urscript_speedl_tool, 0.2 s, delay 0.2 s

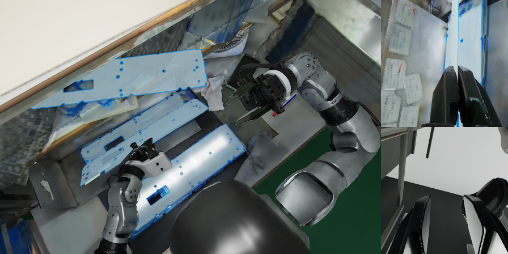R 79 350 151, -82 -7 -56, 53 25 -81, 31. L -112 584 158, 24 48 85, 42 74 -53, 2. Camera 718, 0 94 33, 100 0 0

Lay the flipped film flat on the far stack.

speedl(in_tool([0.000, 0.000, 0.000, 0.00, 0.00, 0.00]), a=5) # right
rq_move(157) # right
speedl(in_tool([-0.070, 0.024, 0.117, 0.09, -0.07, 0.17]), a=5) # left
rq_move(255) # left
